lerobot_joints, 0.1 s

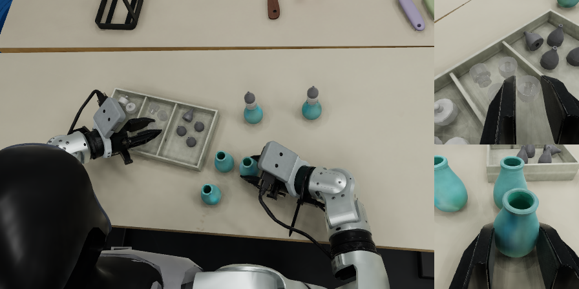R joints -9 -44 9 5 25 -7 62, 237 -124 21, 33 87 -36, 94 -35 0, 28. L joints -29 38 -16 -8 -20 31 -39, 321 65 37, 48 -73 -49, -83 -56 1, 19. Camera -8 -203 742, 37 18 -91, 4 -98 -18
{"right_j1.pos": -8.6, "right_j2.pos": -44.3, "right_j3.pos": 9.4, "right_j4.pos": 4.8, "right_j5.pos": 25.3, "right_j6.pos": -7.3, "right_j7.pos": 61.6, "right_grip.pos": 35, "left_j1.pos": -29.3, "left_j2.pos": 38.3, "left_j3.pos": -15.6, "left_j4.pos": -8.2, "left_j5.pos": -19.8, "left_j6.pos": 31.1, "left_j7.pos": -38.5, "left_grip.pos": 23}

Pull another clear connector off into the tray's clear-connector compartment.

{"right_j1.pos": -8.2, "right_j2.pos": -44.1, "right_j3.pos": 9.8, "right_j4.pos": 5.0, "right_j5.pos": 25.1, "right_j6.pos": -7.3, "right_j7.pos": 61.6, "right_grip.pos": 0, "left_j1.pos": -29.3, "left_j2.pos": 38.3, "left_j3.pos": -15.6, "left_j4.pos": -8.1, "left_j5.pos": -19.8, "left_j6.pos": 31.1, "left_j7.pos": -38.6, "left_grip.pos": 0}
